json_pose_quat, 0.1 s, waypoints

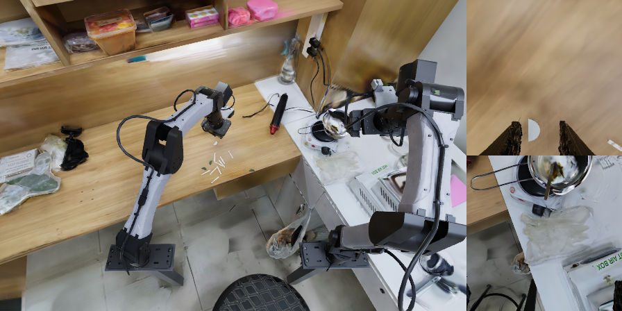R 276 -361 308, 45 -1 -89, -1 -100 1, 94. L 462 68 42, 14 -8 -99, -47 -88 0, 27. Camera -162 17 857, 54 -1 -84, -1 -100 0
{"right": {"position": [0.276, -0.361, 0.308], "rotation": [0.005, 0.973, -0.002, 0.232], "gripper": 0.094}, "left": {"position": [0.462, 0.068, 0.042], "rotation": [0.020, 0.967, -0.243, 0.076], "gripper": 0.027}}

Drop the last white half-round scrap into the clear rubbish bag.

{"right": {"position": [0.275, -0.361, 0.308]}, "left": {"position": [0.447, 0.076, 0.031], "rotation": [0.007, 0.967, -0.252, 0.034], "gripper": 0.028}}
